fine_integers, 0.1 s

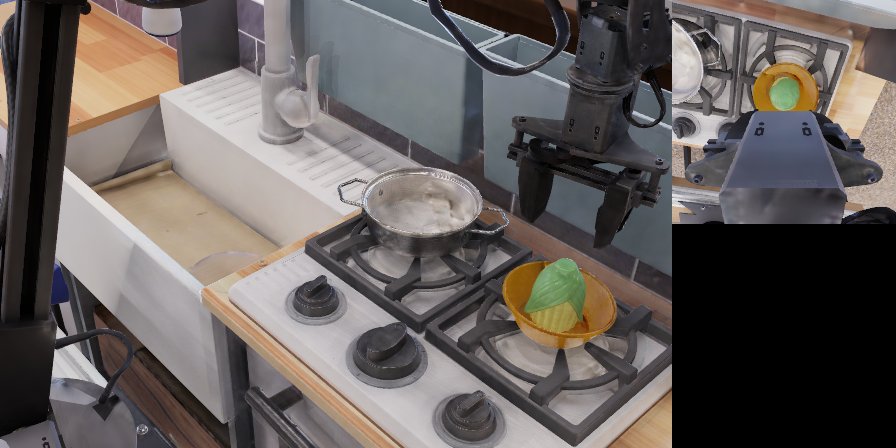R 347 -72 119, -1 0 -100, 23 -97 0, 43. Camera -59 -317 432, 52 62 -58, 77 -64 0
34685,-7194,11855,31182,3658,-188,4331

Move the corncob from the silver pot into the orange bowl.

done
